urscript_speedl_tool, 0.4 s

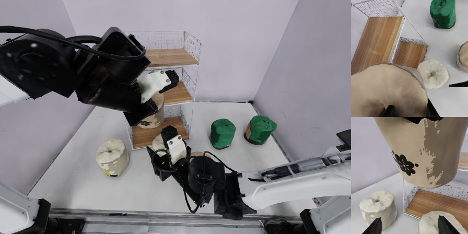R -46 347 269, -63 2 78, 78 1 63, 64. L -64 238 316, 35 68 64, 50 44 -75, 31. Camera 590, 1 66 76, 100 -2 0

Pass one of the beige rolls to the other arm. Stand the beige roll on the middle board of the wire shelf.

speedl(in_tool([0.011, -0.025, 0.026, -0.15, 0.19, 0.25]), a=5) # right
rq_move(82) # right
speedl(in_tool([0.000, 0.000, 0.000, 0.00, 0.00, 0.00]), a=5) # left
rq_move(180) # left
